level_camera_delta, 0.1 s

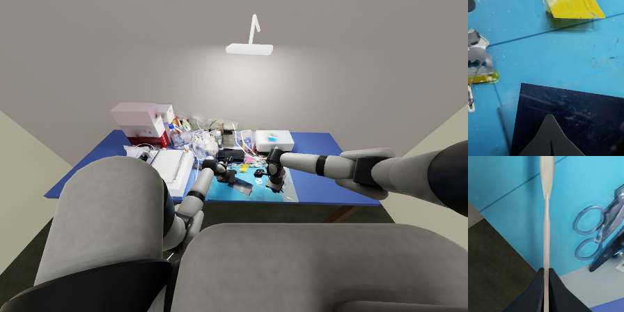R 206 644 377, 12 99 -9, 55 0 84, 3. L -3 675 470, 47 82 31, 87 -39 -30, 0. Base. Camera 698, 0 72 70, 100 0 0

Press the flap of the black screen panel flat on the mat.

R491496516499485496497 L500500500500500500500 B500500500
